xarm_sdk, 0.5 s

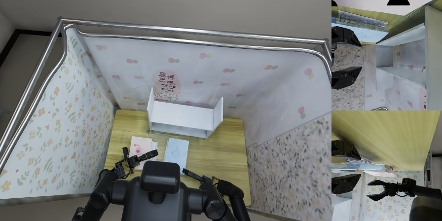R 150 -157 49, 36 92 -14, 1 15 99, 38. L 238 39 140, 45 -89 0, 0 0 100, 50. Camera 33 -16 1280, 41 2 -91, 9 -100 2
right.set_servo_cartesian([149.9, -157.5, 48.7, 98.3, 2.5, 159.0])
right.set_gripper_position(297)
left.set_servo_cartesian([238.5, 39.0, 139.8, 90.3, 0.0, 26.8])
left.set_gripper_position(394)

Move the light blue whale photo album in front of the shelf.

right.set_servo_cartesian([155.8, -141.0, 46.9, 98.2, 2.4, 158.9])
right.set_gripper_position(288)
left.set_servo_cartesian([238.6, 39.3, 139.5, 90.3, 0.0, 26.8])
left.set_gripper_position(393)
